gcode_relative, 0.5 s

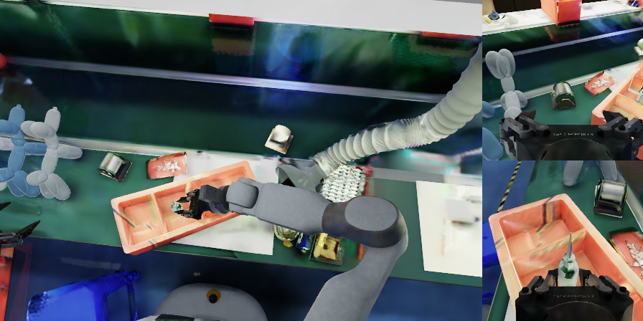R 394 114 74, -1 75 -66, 100 0 -1, 31. L 294 462 278, 74 -31 -60, -38 -93 1, 102. Camera 164 -123 1120, 37 4 -93, 11 -99 0

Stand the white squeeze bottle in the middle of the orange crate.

T1 G91 G1 X-0.5 Y-0.3 Z-9.2 A-0.1 B0.0 C0.1 S56.4
